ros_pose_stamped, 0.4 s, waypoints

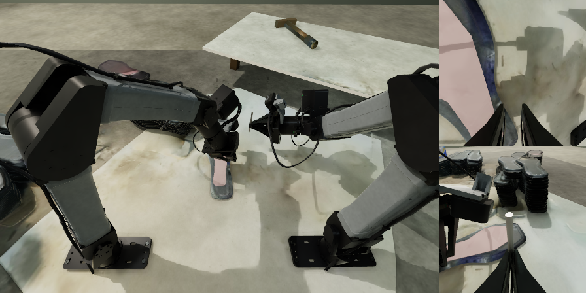R 349 -111 110, 33 89 -31, 94 -35 -1, 4. L 257 -36 56, 1 -41 -91, -25 -88 40, 20. Camera -85 4 548, 62 -1 -79, -1 -100 0
right_pose: {position: {x: 0.3485, y: -0.1106, z: 0.1099}, orientation: {x: -0.666, y: -0.461, z: -0.479, w: 0.338}}
right_gripper: {position: 0.0040}
left_pose: {position: {x: 0.2572, y: -0.0356, z: 0.0560}, orientation: {x: 0.970, y: -0.124, z: 0.031, w: 0.209}}
left_gripper: {position: 0.0197}

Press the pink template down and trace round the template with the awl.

right_pose: {position: {x: 0.3497, y: -0.1065, z: 0.1082}, orientation: {x: -0.667, y: -0.459, z: -0.481, w: 0.336}}
right_gripper: {position: 0.0000}
left_pose: {position: {x: 0.3149, y: -0.0113, z: 0.0712}, orientation: {x: 0.841, y: -0.287, z: 0.185, w: 0.419}}
left_gripper: {position: 0.0000}
